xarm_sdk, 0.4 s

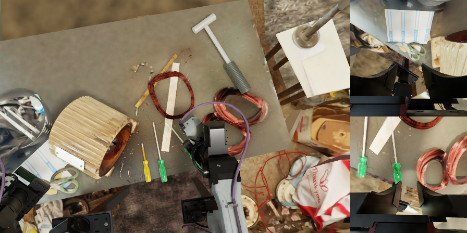R 213 -230 77, 34 15 -93, 51 -86 5, 46. L 151 309 145, 27 24 -93, 65 -76 0, 73. Camera 219 -134 923, 14 -1 -99, -14 -99 0
right.set_servo_cartesian([212.6, -229.9, 77.4, 177.0, -21.4, 31.6])
right.set_gripper_position(450)
left.set_servo_cartesian([151.3, 309.4, 144.8, -179.8, -21.3, 40.3])
left.set_gripper_position(714)

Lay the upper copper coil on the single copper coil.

right.set_servo_cartesian([243.6, -283.6, 81.7, 179.4, -15.1, 44.1])
right.set_gripper_position(515)
left.set_servo_cartesian([151.1, 309.4, 144.7, -179.7, -21.2, 40.2])
left.set_gripper_position(721)
